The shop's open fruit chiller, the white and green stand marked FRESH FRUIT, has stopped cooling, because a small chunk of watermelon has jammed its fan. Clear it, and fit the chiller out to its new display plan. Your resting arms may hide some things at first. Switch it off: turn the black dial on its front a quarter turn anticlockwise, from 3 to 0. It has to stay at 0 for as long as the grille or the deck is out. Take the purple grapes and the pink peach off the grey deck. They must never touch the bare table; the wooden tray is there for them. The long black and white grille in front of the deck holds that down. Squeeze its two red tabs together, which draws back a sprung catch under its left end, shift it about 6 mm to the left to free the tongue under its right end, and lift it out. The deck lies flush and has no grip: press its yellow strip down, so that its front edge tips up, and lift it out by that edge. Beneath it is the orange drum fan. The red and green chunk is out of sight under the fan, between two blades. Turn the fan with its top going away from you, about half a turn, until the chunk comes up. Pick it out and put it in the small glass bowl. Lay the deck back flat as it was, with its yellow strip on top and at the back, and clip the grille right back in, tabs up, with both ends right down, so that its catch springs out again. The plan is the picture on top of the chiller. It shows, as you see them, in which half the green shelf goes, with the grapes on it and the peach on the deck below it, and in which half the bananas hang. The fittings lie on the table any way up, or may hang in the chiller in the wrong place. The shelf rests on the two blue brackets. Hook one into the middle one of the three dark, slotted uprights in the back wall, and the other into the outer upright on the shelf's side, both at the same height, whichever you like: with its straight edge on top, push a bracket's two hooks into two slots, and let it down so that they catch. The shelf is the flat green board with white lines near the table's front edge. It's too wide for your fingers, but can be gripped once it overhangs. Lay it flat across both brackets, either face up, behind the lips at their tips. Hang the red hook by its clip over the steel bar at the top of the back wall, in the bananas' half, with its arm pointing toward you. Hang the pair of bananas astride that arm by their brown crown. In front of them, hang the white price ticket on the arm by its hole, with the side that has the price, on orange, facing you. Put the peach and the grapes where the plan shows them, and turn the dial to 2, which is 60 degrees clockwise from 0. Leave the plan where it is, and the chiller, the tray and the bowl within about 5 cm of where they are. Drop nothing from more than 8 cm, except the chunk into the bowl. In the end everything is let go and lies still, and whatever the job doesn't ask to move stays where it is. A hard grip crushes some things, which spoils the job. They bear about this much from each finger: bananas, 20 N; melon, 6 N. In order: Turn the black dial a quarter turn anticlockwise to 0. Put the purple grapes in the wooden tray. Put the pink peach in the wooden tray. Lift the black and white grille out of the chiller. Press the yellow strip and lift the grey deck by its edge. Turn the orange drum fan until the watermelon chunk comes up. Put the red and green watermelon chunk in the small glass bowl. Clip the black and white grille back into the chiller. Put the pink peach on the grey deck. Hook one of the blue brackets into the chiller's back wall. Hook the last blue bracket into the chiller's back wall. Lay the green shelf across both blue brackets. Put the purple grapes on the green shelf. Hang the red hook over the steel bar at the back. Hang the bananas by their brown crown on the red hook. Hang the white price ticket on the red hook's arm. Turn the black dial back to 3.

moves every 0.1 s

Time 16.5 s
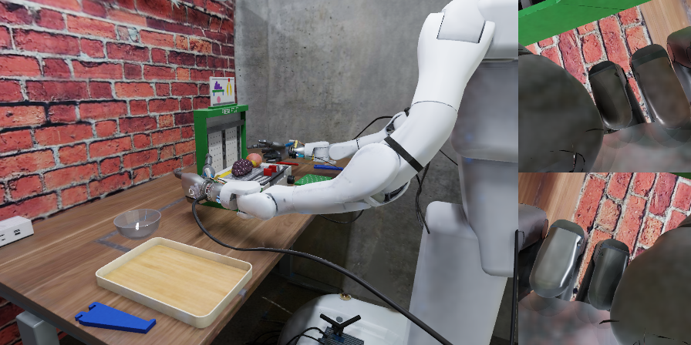C517 R497573583412485455546455423094e643546548 L451570492497485599413549505094e560545390

R514482499 L509482490
R528464498 L519464479
R537456499 L527456472
R539459497501500499500 L531461471499501499500
R538470501502502495500 L529473477499502494491
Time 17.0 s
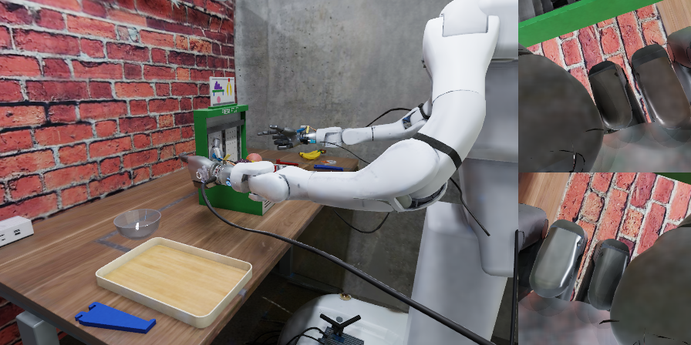C517 R511556583411487456545455423094e662541553 L460553482496484599414551505092e566540373

R536478504504503493500 L524483482500503490491
R534483505504503492500 L521487485500503488500
R534485506504503491500 L521487484499502488493
R535486507504503491500 L522487483499502489492
R535486507503503491500 L522488483499503489500
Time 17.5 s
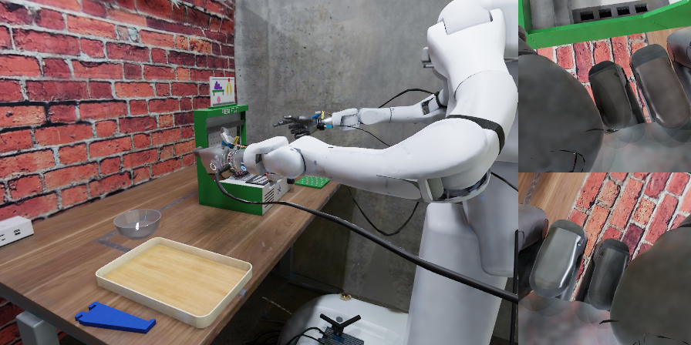C517 R526548586408501461535455418094e679529558 L469546475497483599426567509078e571531359

R522493504502501495500 L513494489499502493500
R522493505502501494500 L513494490499501493493
R530493507502502491500 L517492487500501489493
R535486509503503491500 L520489485500502489500
R522492505502502495500 L512493489499501494500
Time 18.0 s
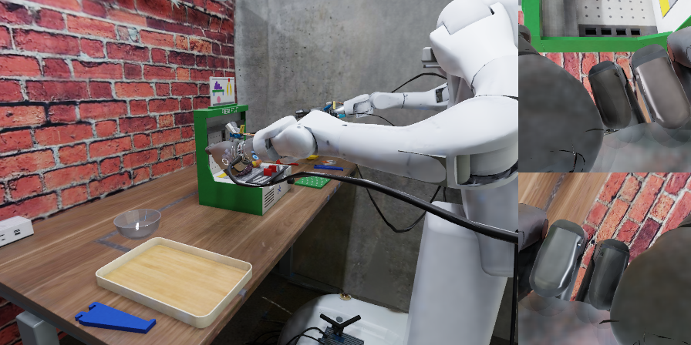C517 R540543589408515464525454415094e692518558 L477541468497483599440579511070e575522350

R523493506501502494500 L511495489499502493491
R530493507501502491500 L515492488500502490490
R535488510502502490500 L517489485500502489500
R522492506501501494500 L511494490499501493500
R522493507501502494500 L512493488499501494500
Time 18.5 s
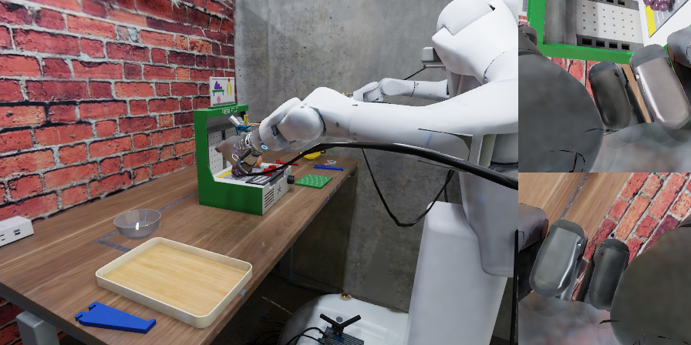C517 R552539592409527467517453414094e699512556 L483537463497484599453587513060e578517346

R530494507501502491500 L519489485500502490500
R536490510502502490500 L521487481500502488500
R522492507501501494500 L511492487499501494500
R522493507501501494500 L511493488499501494500
R529494508500501491500 L517491486500501490500
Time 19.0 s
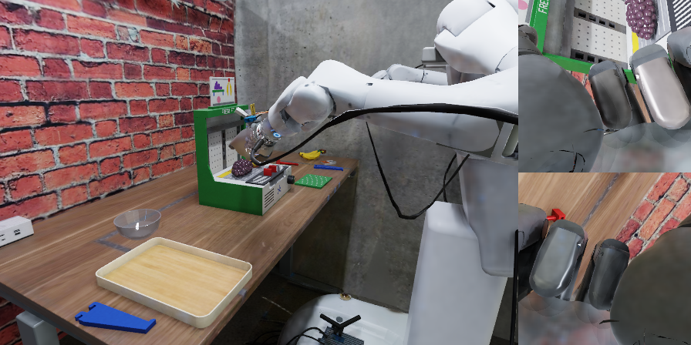C517 R566537595414541469508451413094e705507553 L492532457498483599470594515060e583512342

R535491512501501489500 L519488482500501488500
R521492508501501494500 L510493488499501494500
R521493508501501494500 L509494487499501494500
R529495508500500490500 L515492485500501489500
R535492513501500489500 L517490482500501488500
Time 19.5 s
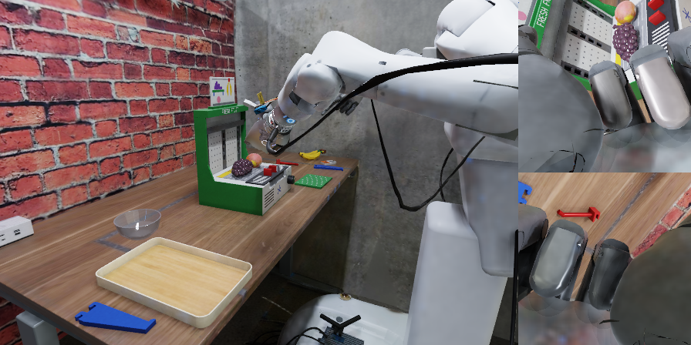C517 R580534599422555470500451413094e708501553 L500526451497482598488598517060e585508339

R521493510501500494500 L508495488499501494500
R522494510501501493500 L501500494
R529495510501500490500 L499502498
R535492515502500489500
R522495510501500493500e507475499
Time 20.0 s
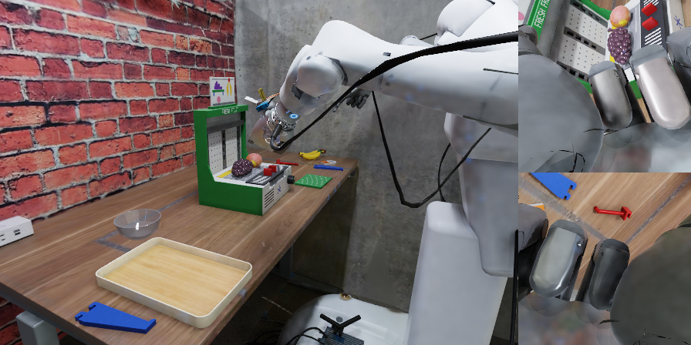C517 R593531604431566470493453412094e711493552 L501526448497483599491598516060e586506339

R522495510501500493500e507472499
R529495511501499490500
R533493515502500489500
R522495510501500493500
R517497508501500494500
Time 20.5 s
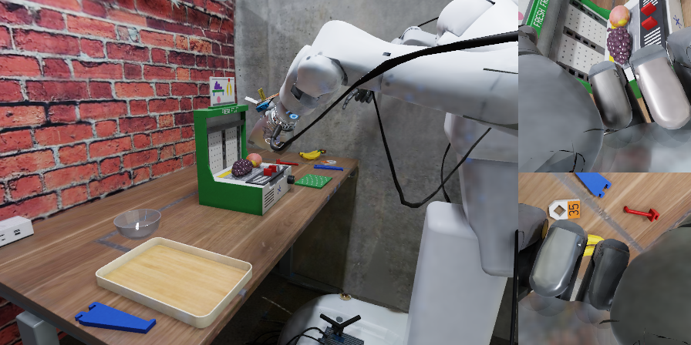C517 R605529608441575470488455411094e713481552 L501526448498484599492598516060e586506338

R517497507501499494500 Le501495498
R516496508501500494500e503477497 Le501495498
R513497507501500496500e503478497
R512498505501500496500
R511499504501500496500
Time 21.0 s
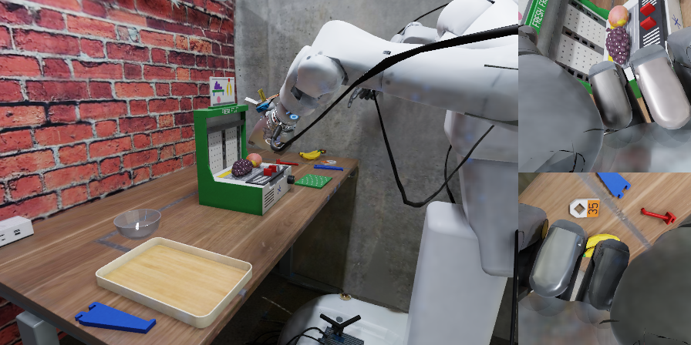C517 R611527611447580471485458410094e714473551 L502526448498484599492598516060e586505338

R508498504
R508499504500500498500
R508498504500500497500
R508498504
R504499503
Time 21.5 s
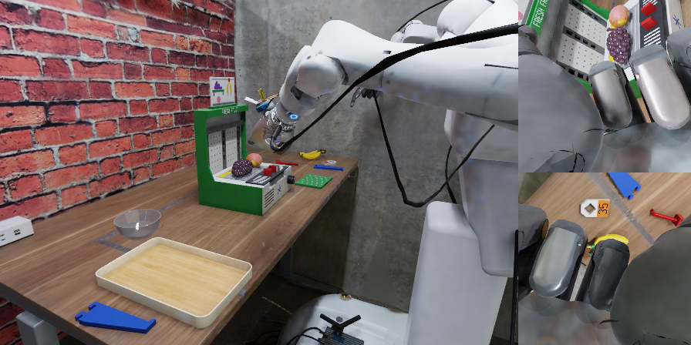C517 R614526612451582471484459410094e714470550 L501526448497484599492598516060e586505338

R502500502e501492499
Re500493499
R502500501
hold
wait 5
L503504510499499508500
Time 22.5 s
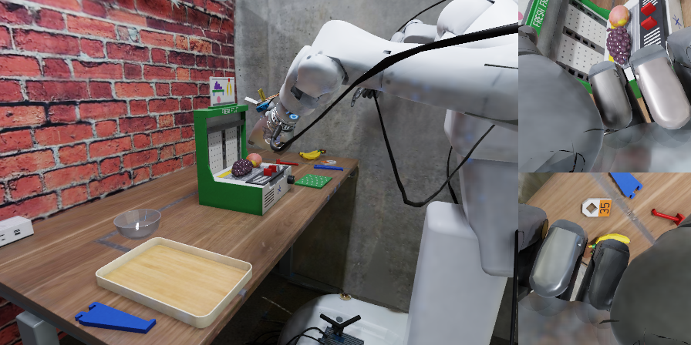C517 R615526613451582471484459410094e715469550 L501526448498484599492598516060e586505338

L506508519497498516500
L513507526499500518493
L513506527500501518493
L512507527500502518500
L513507527500503518500
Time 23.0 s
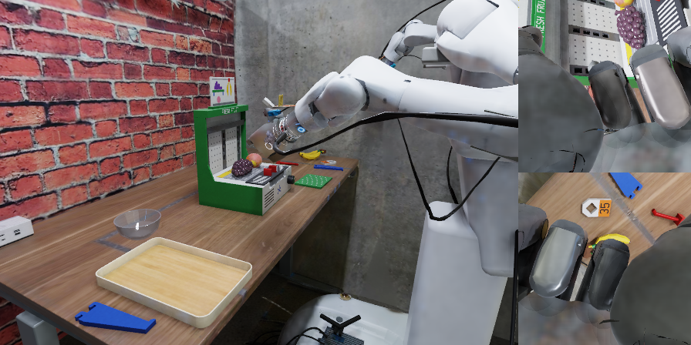C517 R615526613451582471484459410094e715469550 L504532459501490599456589510053e594516341

L512508526500506517500
L512508525499507516500
L510509523499508516500
L510509523499509515500
L508512521498510514500
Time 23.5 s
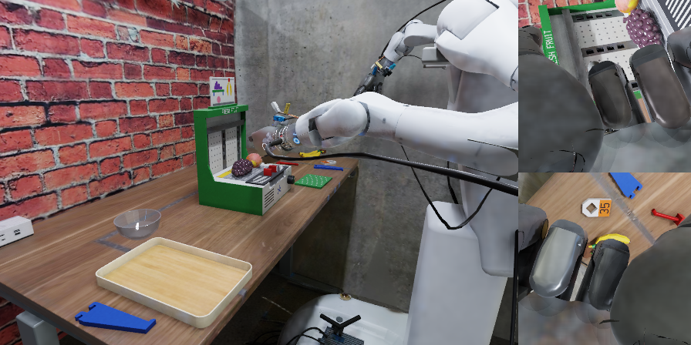C517 R615526613451582471484459410094e715469550 L509536470517496598432571515053e593520344

L507511521497511515500
L506511520496512514500
L506511519496512513500
L504510517496512513494
L504510517496513513494
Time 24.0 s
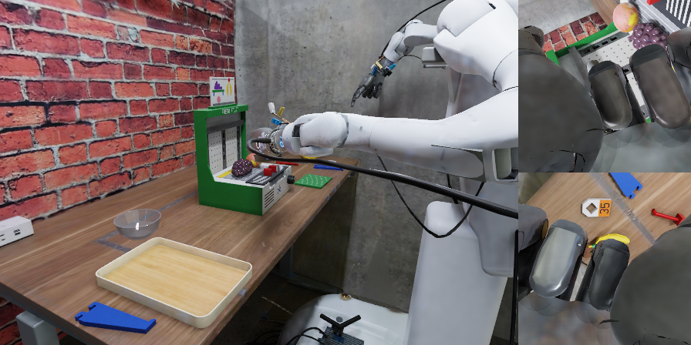C517 R615526613451582471484459410094e715469550 L512541478537510592420553527049e583519346

L504510517495514513500
L503509516494514512500
L502508516494515511500
L502508516494515511500
L501508515494515511500
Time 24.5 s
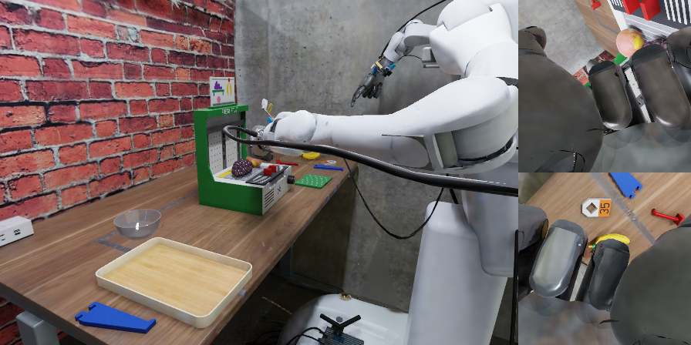C517 R615526613451582471484459410094e715469550 L516547486556529577420540544047e567517351

L502507515494515511500
L501506515494515510500
L501505515494516509500
L500504515493516510500
L500503516494515510500
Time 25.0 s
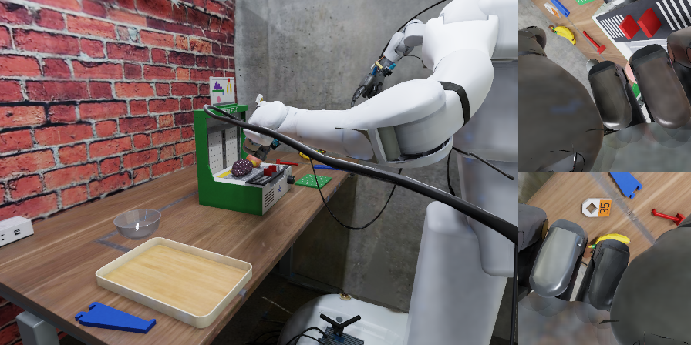C517 R615526613451582471484459410094e715469550 L518552492569548554428534561047e554518360

L501502516494516509500
L502503516494516508500
L501501516494516508500
L502502516494516508500
L500499512498509505500
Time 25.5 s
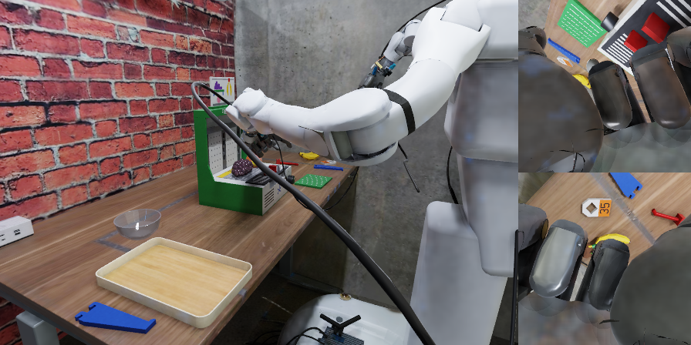C517 R615526613451582471484459410094e715469550 L521556497572563528443533575047e542521374

L500498511498508504500
L501503508496510505500
L502501510497510505500
L501499508498506503500
L501501507498505503500
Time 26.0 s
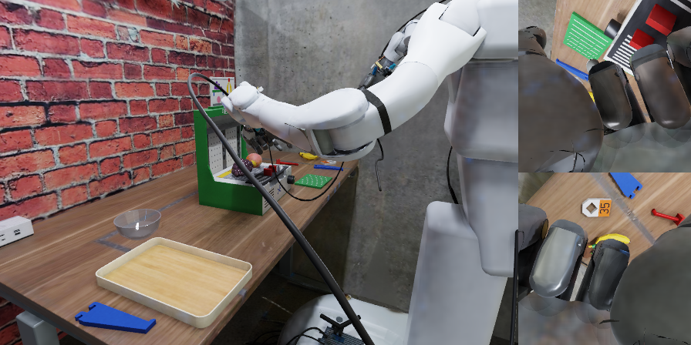C517 R615526613451582471484459410094e715469550 L522557500571569514451533581047e537521382

L501503507497507504500
L502502508497509504500
L502501508497508504500
L500499506498504502500
L500498504
